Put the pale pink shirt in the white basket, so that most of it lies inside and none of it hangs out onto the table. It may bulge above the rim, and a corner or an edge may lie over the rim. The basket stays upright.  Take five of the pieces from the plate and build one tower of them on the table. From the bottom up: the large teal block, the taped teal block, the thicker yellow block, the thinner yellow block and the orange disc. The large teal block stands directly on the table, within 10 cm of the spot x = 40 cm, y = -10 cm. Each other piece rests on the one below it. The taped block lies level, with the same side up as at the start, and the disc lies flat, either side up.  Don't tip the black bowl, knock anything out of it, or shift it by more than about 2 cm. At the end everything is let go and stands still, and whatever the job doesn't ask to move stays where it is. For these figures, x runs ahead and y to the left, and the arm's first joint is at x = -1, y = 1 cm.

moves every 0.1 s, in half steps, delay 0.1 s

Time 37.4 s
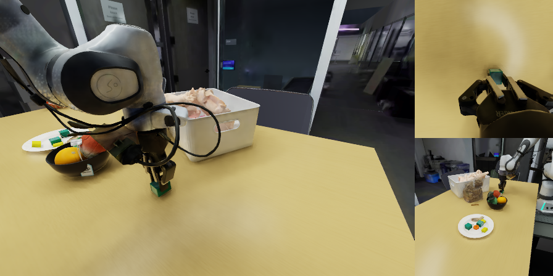C526 R468578338499600499427500568036e418433268

R498500500500502500520
R498500500500502500520
R498500500500502500520
R500500500500502500515
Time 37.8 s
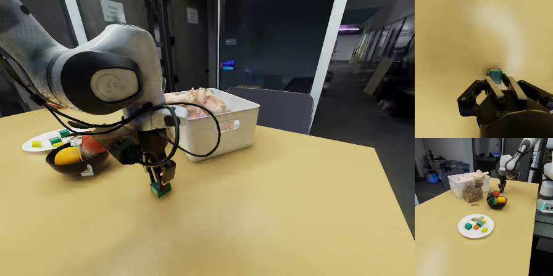C526 R468578338499600499427500568050e418433268

R500500500500502500506
hold
hold
hold
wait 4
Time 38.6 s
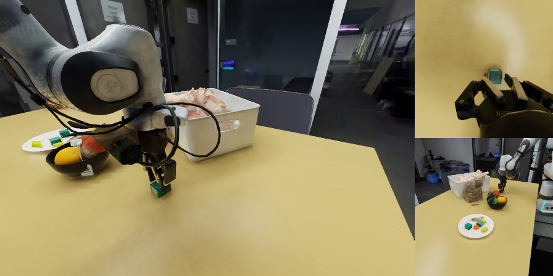C526 R468578338499600499427500569056e418433268

R498474500
R500448500
R492406503500496500500
R484372502498492500500
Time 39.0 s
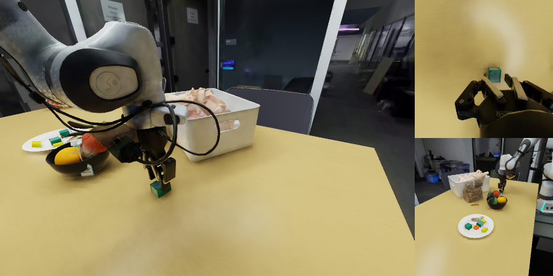C526 R468576339499600500428500569056e417433265

R457344513498482500500
R435330524498474500500
R411330533496468499495
R398338541496466497495
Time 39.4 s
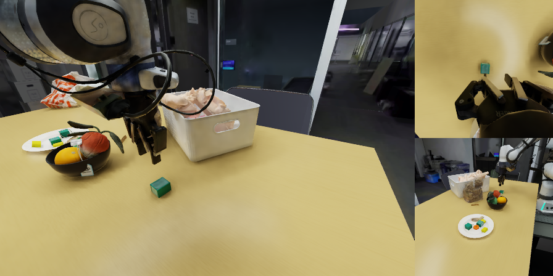C526 R459553345497600501421497561056e413432250

R381364549495460495495
R370388557495456495500
R357422566493446495500
R350444573494436497500
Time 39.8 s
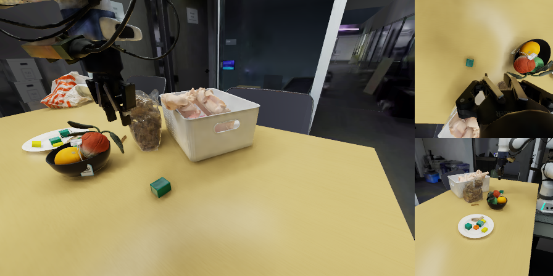C526 R442536354499600502411498545051e410432242

R347468578492432497500
R347482582492430499500
R348494586492432497500
R348498592492432497500
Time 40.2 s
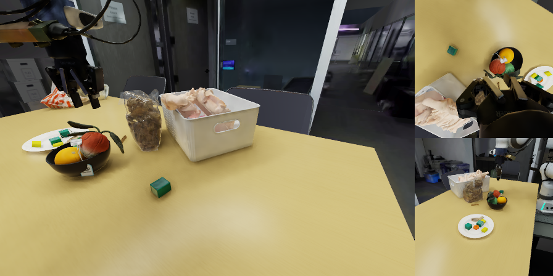C526 R414530367499600503401499511051e410432249

R349500596492432497500
R347502600492432497500
R345506600492432497500
R346512602492430497500
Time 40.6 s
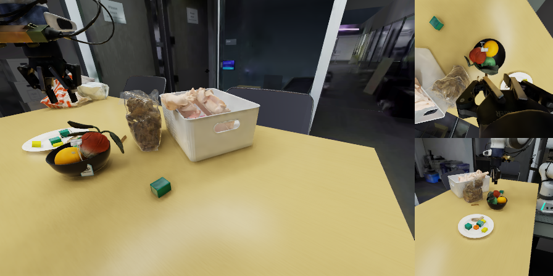C526 R392530378500600503402500482051e407432261

R345526600492426497500
R345538600492424497500
R353564595492434497500
R361586594492446499500
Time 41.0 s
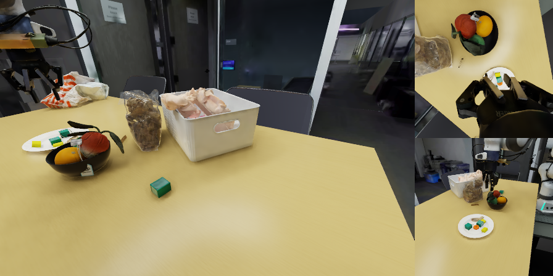C526 R368533392500600503414501449051e401435278

R382618585494454499500
R397640581496456499500
R422644570498462496500
R441636562499468496500
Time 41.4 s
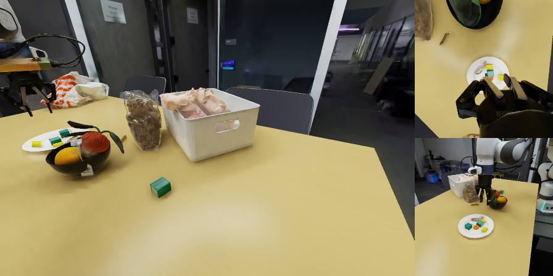C526 R349549401499600500427499432051e393443295

R464612549499478496500
R478590537500484498500
R491552527500490498500
R499524520502492498500
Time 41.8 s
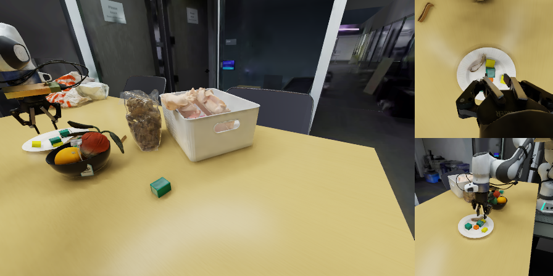C526 R342568406499600499433499426051e389451307

R502506516502492498500
R503498512502492498500
R503500510502492498500
R505502507499492496500
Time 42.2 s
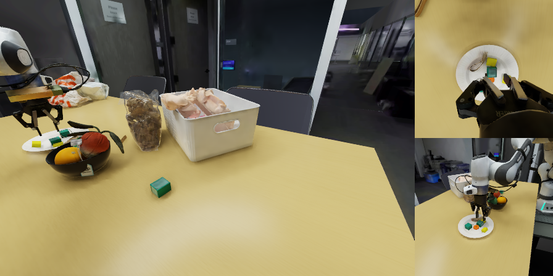C526 R341569407499600500433499425051e388453308

R505504505500494498500
R504504503
R504504501
R504502501
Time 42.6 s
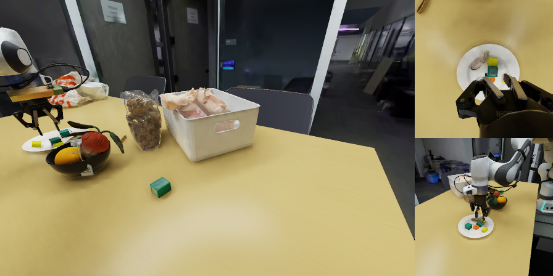C526 R342569408500600501436500423051e388453309

hold
hold
R499498496
R499498496
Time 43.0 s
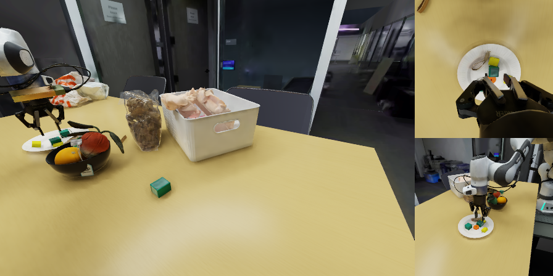C526 R342569408500600500436500423051e389454309

R501498496
R501498496
hold
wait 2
R504516498
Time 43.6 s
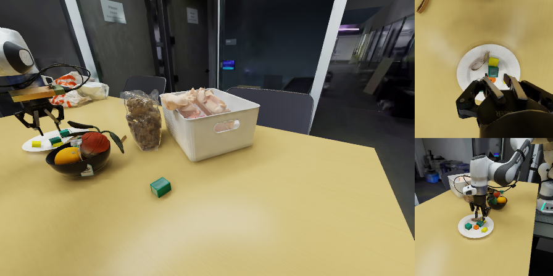C526 R342569408500600500436500423051e388454310

R505532495498498500500
R503544496
R504548498
R502544502
R499538506
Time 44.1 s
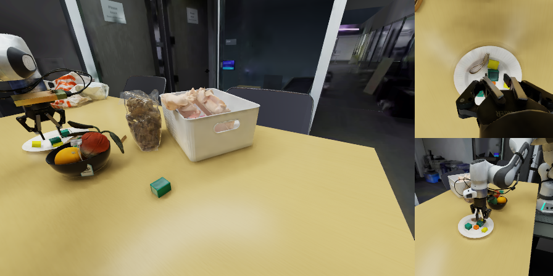C526 R343574407501600497436498423051e388455311

R497530508506498503500
R497524510506498503500
R497518508506500503500
R499512508506500503500
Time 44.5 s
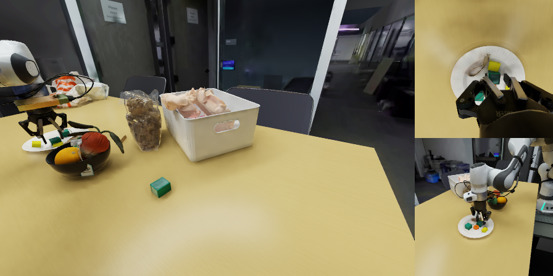C526 R343578407501600497436498423051e388457312

R499508508506500503500
R499508508506500503500
R499508506
R499508506
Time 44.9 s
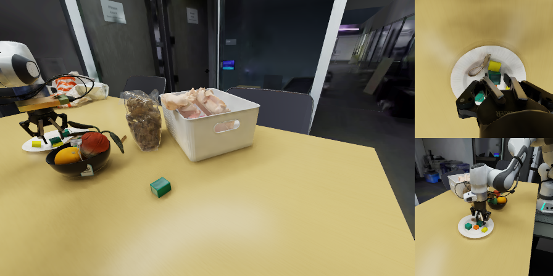C526 R342578407500600498436498423051e388457313

R498508502
R500506500
hold
hold
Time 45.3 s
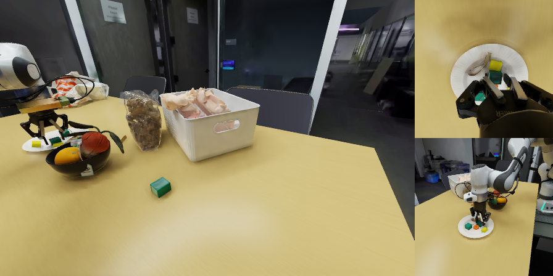C526 R342579408499600499436499423051e388457313

hold
R502496498
R502496498
R502496498
R502496498
R500496498
R500496498
R500496498
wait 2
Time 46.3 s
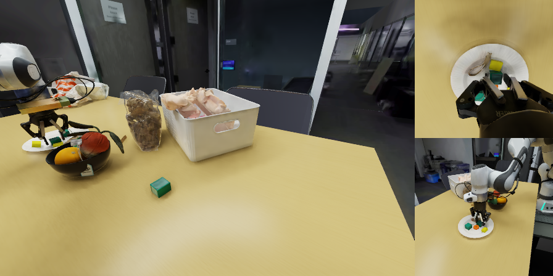C526 R342579408499600500436499423051e388457313

hold
hold
R502500498498500498460
R502500498498500498460
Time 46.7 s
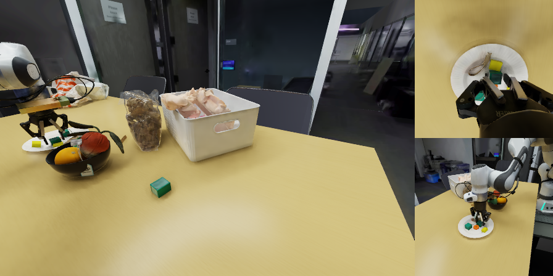C526 R342579408499600500436500423050e388457312

R502500498498500498460
R500500498498500498461
R500502498498500498466
R500502498498500500466
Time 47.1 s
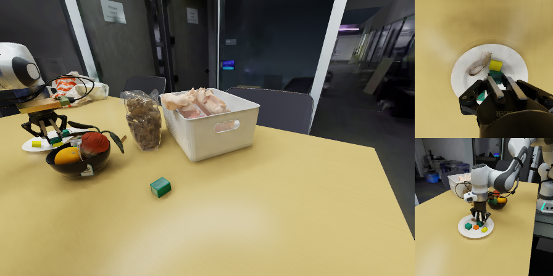C526 R342579408500600500437500423034e388457312

R500500500498500500466
hold
hold
hold
hold
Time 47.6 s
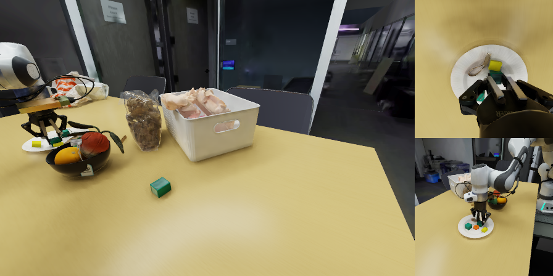C526 R343579407500600499437499423034e388457312

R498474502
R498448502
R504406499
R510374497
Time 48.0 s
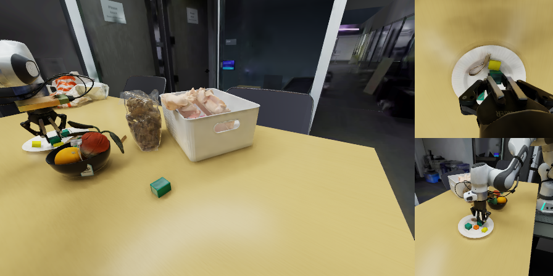C526 R343575407500600498437499423034e389454310

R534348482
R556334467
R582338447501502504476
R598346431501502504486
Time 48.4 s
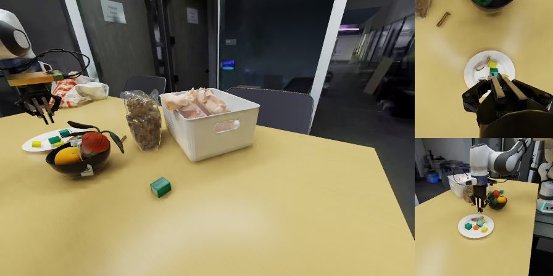C526 R348554407501600499437500423011e392448303

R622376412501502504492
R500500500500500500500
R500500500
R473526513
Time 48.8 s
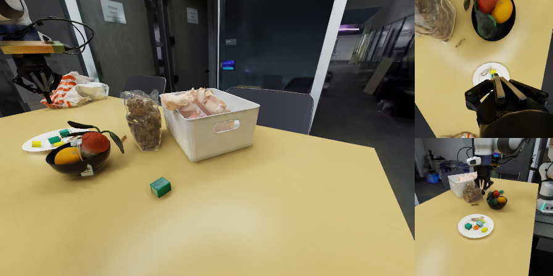C526 R361537400502600499436500423000e398439291

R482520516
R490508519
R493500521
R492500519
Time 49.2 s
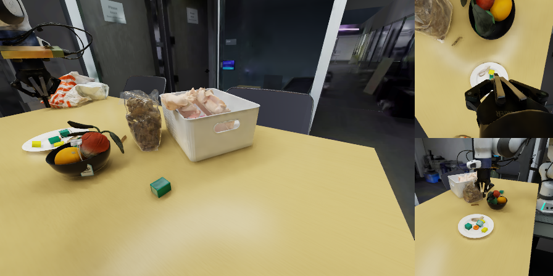C526 R359539400502600497437499422000e397440292

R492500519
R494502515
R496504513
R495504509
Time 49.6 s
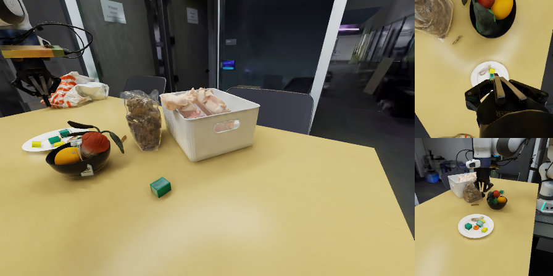C526 R359539401501600498437499422000e397441293

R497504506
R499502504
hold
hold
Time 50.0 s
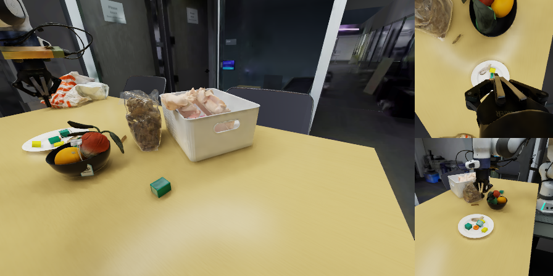C526 R358540402502600498436500423000e397441294

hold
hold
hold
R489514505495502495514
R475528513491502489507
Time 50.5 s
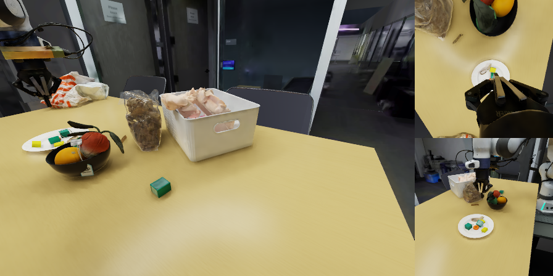C526 R358540402502600499436500423001e397442295

R449556527479502480521
R430576537470504473512
R417592549463504466534
R435576546470504473525
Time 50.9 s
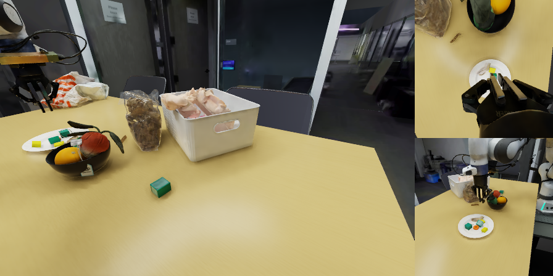C526 R352546404511599491436501423020e392448303

R442572552473506475520
R459556541475506479515
R461556541477506481514
R461558539480506484507
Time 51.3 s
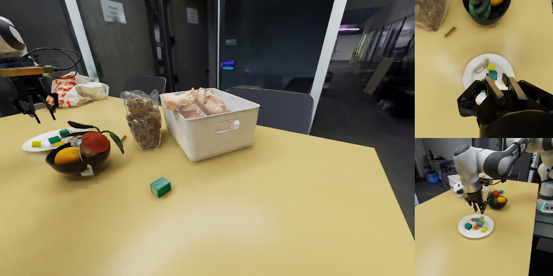C526 R343558409524595479435500424043e381468319

R468552530484504488506
R475552525491504493500
R483548522
R496528513
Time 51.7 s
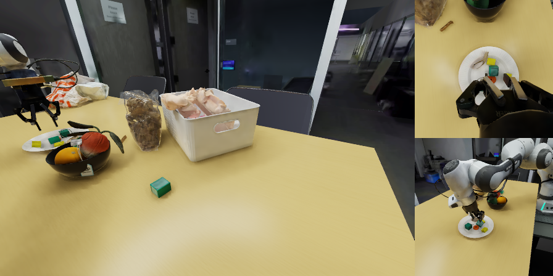C526 R337567413530592474434500425050e373489326

R505512505
R510498499494502501500
R509492495494502501500
R511492493494500501500
